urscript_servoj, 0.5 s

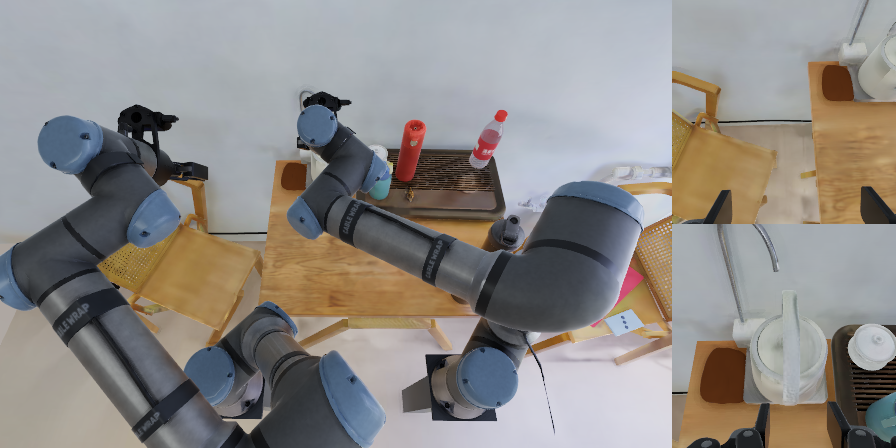R joints -35 -98 -97 -54 62 49, 570 51 308, 57 -1 -82, -1 -100 0, 43. L joints -45 -54 -109 -86 69 41, 378 353 431, 49 -2 -87, -2 -100 2, 88. Camera -85 1 1039, 49 3 -87, 1 -100 -3
servoj([-0.6189, -1.7100, -1.6914, -0.9390, 1.0827, 0.8637]) # right
rq_move(131) # right
servoj([-0.7890, -0.9350, -1.9104, -1.5059, 1.2076, 0.7235]) # left
rq_move(0) # left

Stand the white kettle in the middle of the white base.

servoj([-0.6150, -1.7016, -1.6973, -0.9420, 1.0818, 0.8683]) # right
rq_move(132) # right
